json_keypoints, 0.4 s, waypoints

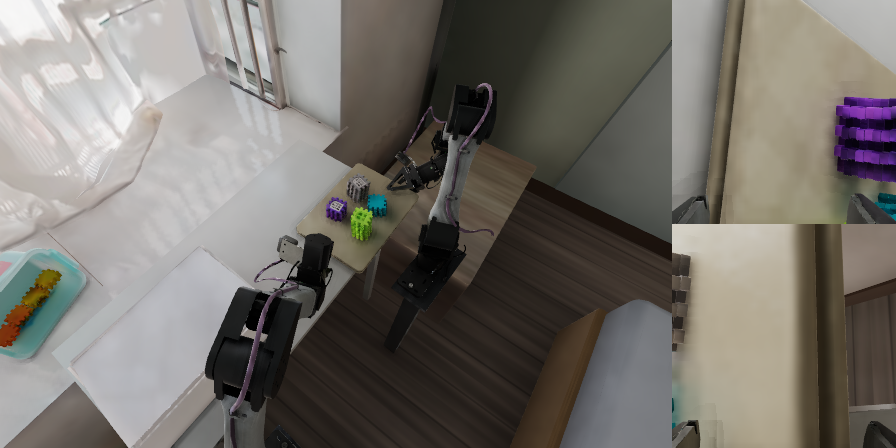R 225 -474 6, 54 70 -47, 2 -57 -82, 54. L 251 -156 50, 52 -65 -55, 15 -56 81, 45. Camera -88 171 861, 36 -42 -83, -76 -65 0
{"right": {"points": [160.2, -558.2, 61.9, 224.6, -453.4, 36.6, 226.2, -495.4, -24.6]}, "left": {"points": [188.3, -77.6, 115.4, 256.0, -174.3, 76.2, 246.5, -137.5, 23.3]}}

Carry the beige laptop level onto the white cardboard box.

{"right": {"points": [160.3, -558.5, 61.5, 224.6, -454.6, 35.0, 226.1, -494.2, -23.2]}, "left": {"points": [188.2, -77.2, 109.5, 256.2, -172.9, 68.4, 246.3, -135.6, 16.4]}}
